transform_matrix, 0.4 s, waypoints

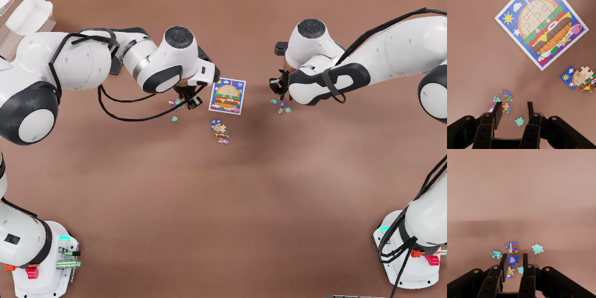R 452 -210 37, 0 4 -100, -4 -100 -4, 26. L 435 113 59, 2 2 -100, -81 -59 -3, 37. Camera -187 17 1302, 34 -1 -94, -3 -100 0
right matrix: 0.999 -0.041 -0.001 0.452 -0.041 -0.998 0.040 -0.210 -0.003 -0.040 -0.999 0.037; gripper: 0.026
left matrix: 0.587 -0.809 0.016 0.435 -0.810 -0.587 0.024 0.113 -0.010 -0.026 -1.000 0.059; gripper: 0.037

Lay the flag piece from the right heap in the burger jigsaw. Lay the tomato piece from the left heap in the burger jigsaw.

right matrix: 1.000 -0.027 -0.001 0.462 -0.027 -0.998 0.058 -0.203 -0.002 -0.058 -0.998 0.021
left matrix: 0.007 -1.000 0.001 0.448 -1.000 -0.007 0.002 0.118 -0.002 -0.001 -1.000 0.048
